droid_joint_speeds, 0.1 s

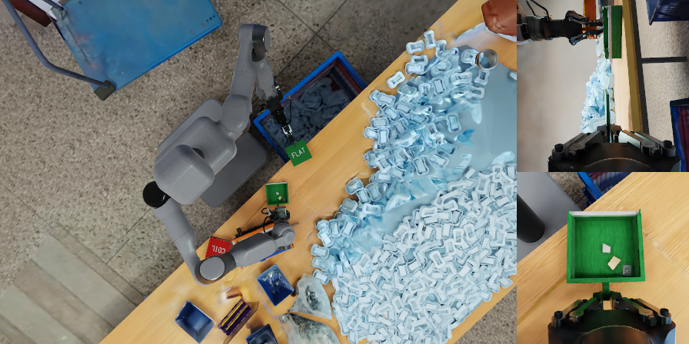R joints -138 -80 89 85 36 -6 -59, 402 78 23, -20 16 -97, 63 78 0, 9. L joints -43 36 145 -108 52 3 -61, 241 337 39, 96 -29 0, 1 1 -100, 4. Camera 153 167 2011, 3 -2 -100, 69 72 1

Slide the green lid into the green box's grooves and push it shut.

[0.00, 0.00, 0.00, 0.00, 0.00, 0.00, 0.00, 1.00, -0.02, -0.18, -0.01, -0.12, 0.60, -0.40, 0.05, 1.00]
